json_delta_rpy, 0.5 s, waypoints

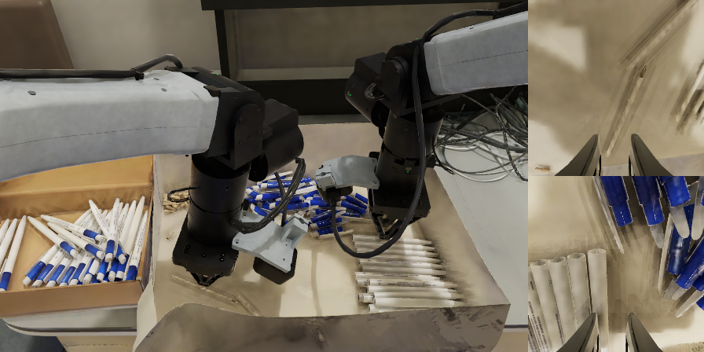R 367 -189 21, 0 4 -100, 98 -17 -1, 19. L 308 51 31, 5 18 -98, -97 23 -1, 20. Camera -34 -11 492, 74 -3 -67, -7 -100 -3

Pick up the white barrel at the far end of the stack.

{"right": {"position": {"x": -1.7, "y": 3.6, "z": 2.3}, "rotation": {"roll": 2.2, "pitch": -0.2, "yaw": 1.0}, "grip": 0.19}, "left": {"position": {"x": -3.6, "y": 6.0, "z": -6.1}, "rotation": {"roll": 2.1, "pitch": 0.2, "yaw": 0.6}, "grip": 0.20}}
